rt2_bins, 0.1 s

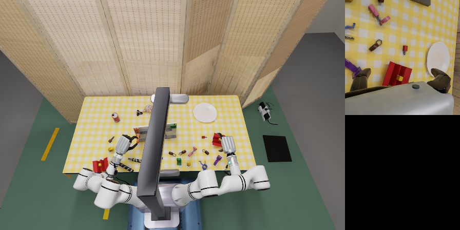R 341 -397 194, 48 31 -82, 85 5 52, 104, tips -4 40 132, -5 160 140, -14 89 85, -32 88 81, -51 93 79. L 363 163 211, 37 -82 -45, 56 -19 81, 33, tips 13 68 134, 16 124 141, 20 86 84, 37 87 77, 56 94 73. Camera -163 -44 1365, 53 -3 -85, -5 -100 1

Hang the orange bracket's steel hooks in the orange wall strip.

0 128 128 128 128 128 128 0 128 128 128 128 128 128 128 128 128 128 128 128 128 128 128 131 129 127 125 129 130 255 128 128 128 128 128 128 128 128 128 128 128 128 128 128 128
